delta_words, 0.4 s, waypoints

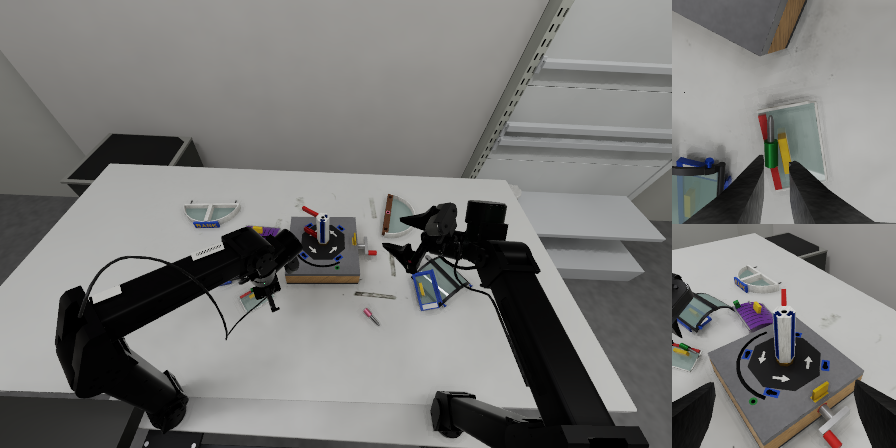R 153 484 382, -76 38 53, 57 1 82, 87. L -166 644 337, -15 95 29, 41 32 -85, 16. Camera 739, 3 77 64, 100 -3 0

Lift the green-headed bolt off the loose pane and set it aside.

R left 1 down 1 near 1 tipaway 0 open 1 L left 7 down 52 away 19 tipnear 1 ccw 6 tipleft 17 close 1
